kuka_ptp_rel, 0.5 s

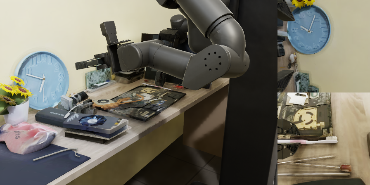R joints -21 -54 35 -95 -123 65 -46, 332 -227 26, -1 34 -94, 2 -94 -34, 19. L joints 47 13 6 -147 12 23 -1, 368 228 216, 95 -13 -27, -14 -99 0, 108. Camera -475 995 499, 58 -75 -33, -79 -61 0

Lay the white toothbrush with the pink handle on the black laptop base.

R: PTP_REL {A1 0.06, A2 0.67, A3 0.11, A4 0.26, A5 0.81, A6 -0.07, A7 0.04}
R: GRIP(0.0)
